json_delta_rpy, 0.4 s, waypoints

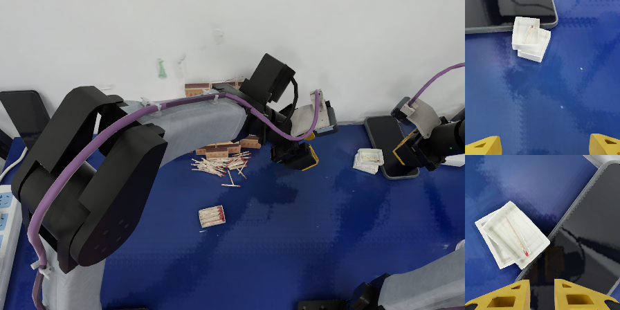R 311 -380 72, 31 27 -91, 66 -75 1, 11. L 313 -184 88, -8 -80 -60, -100 5 6, 48. Camera 30 -2 604, 46 -4 -89, -4 -100 2

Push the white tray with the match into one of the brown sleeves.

{"right": {"position": {"x": 1.7, "y": -15.0, "z": 18.1}, "rotation": {"roll": 4.1, "pitch": -6.8, "yaw": -10.2}, "grip": 0.18}, "left": {"position": {"x": 17.8, "y": -58.6, "z": -17.2}, "rotation": {"roll": -0.7, "pitch": -1.8, "yaw": 2.1}, "grip": 0.51}}
